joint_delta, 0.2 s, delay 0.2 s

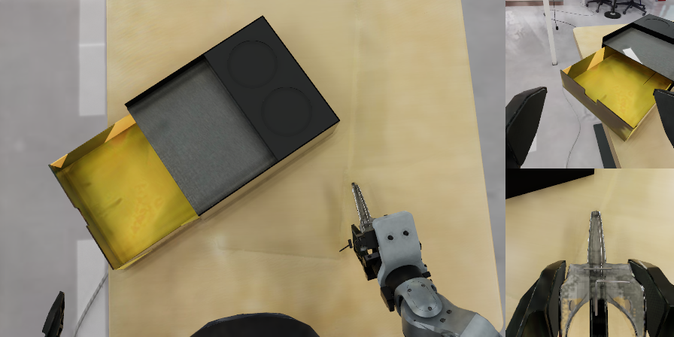R joints 20 -56 -4 -56 72 39 -33, 192 -175 83, 71 12 -69, 16 -99 -1, 45. L joints 12 17 80 -41 -24 50 -82, 148 288 181, 91 -31 -26, -31 -95 4, 82. Camera 149 5 859, 19 -2 -98, -10 -99 0

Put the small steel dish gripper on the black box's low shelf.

R332343416527811534412455
